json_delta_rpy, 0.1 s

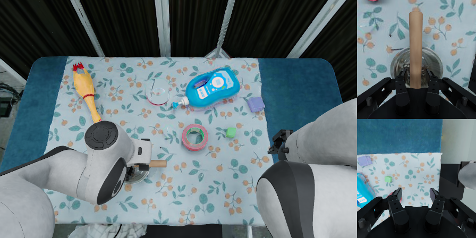R 342 -256 297, 1 -2 -100, -100 1 -1, 64. L 373 151 83, 0 0 -100, -100 -2 0, 42. Camera 241 -16 844, 37 1 -93, 4 -100 0

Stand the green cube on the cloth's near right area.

{"right": {"position": {"x": 19.1, "y": 3.6, "z": -21.2}, "rotation": {"roll": 0.0, "pitch": 0.0, "yaw": -1.5}, "grip": 0.71}, "left": {"position": {"x": -0.5, "y": 0.2, "z": 8.3}, "rotation": {"roll": 0.0, "pitch": 0.2, "yaw": -0.1}, "grip": 0.60}}
